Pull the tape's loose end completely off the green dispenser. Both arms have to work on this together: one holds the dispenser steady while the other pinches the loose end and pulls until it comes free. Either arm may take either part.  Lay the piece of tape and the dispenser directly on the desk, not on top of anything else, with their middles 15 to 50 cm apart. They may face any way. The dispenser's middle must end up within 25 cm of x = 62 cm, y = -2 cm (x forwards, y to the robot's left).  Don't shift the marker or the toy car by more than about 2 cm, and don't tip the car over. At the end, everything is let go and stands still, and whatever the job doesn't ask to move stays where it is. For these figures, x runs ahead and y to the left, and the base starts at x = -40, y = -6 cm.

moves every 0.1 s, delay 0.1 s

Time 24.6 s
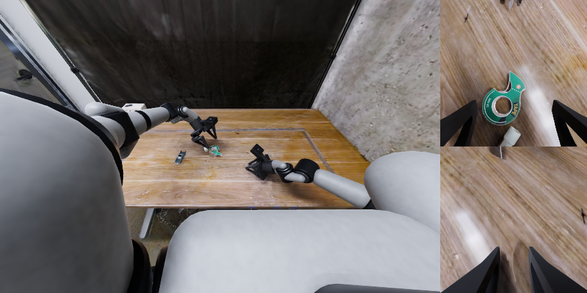C546 R531632344439563547561500579029e612567258 L489614366556577469452500412074e442541302

hold
R502486499
R504472497
R506457496
R508451498
R507471498
R503491499e504484504
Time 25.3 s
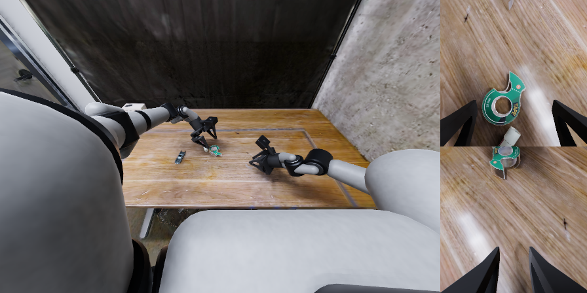C546 R534615343438563548561499579029e616559258 L489614366556577469452500412074e442541302

Re500494503
hold
R501496504
R501497503
hold
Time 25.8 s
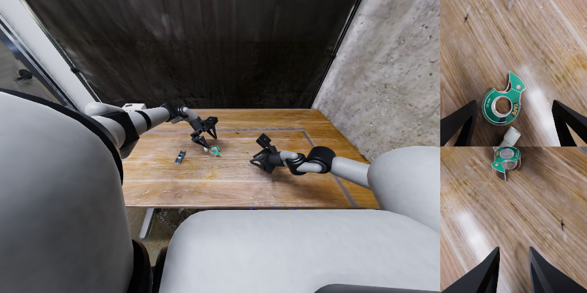C546 R533616342439563547561500579029e616556259 L489614366557577469452500412074e442541302

hold
hold
hold
hold
hold
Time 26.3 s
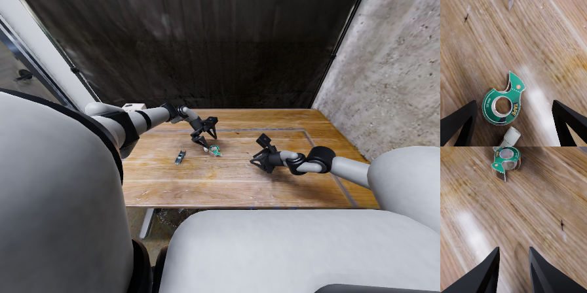C546 R533616342438563547561500579029e616556259 L489614366557577469452500412074e442541302

hold
hold
hold
hold
hold
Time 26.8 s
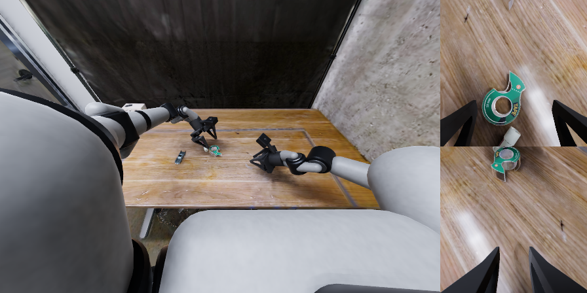C546 R533616342438563547561500579029e616556259 L489614366557577469452500412074e442541302

hold
hold
hold
hold
hold
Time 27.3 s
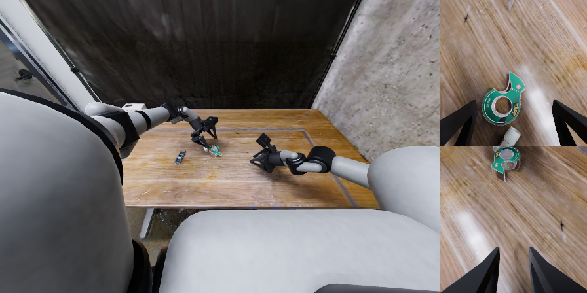C546 R533616342438563547561500579029e616556259 L489614366557577469452500412074e442541302

done
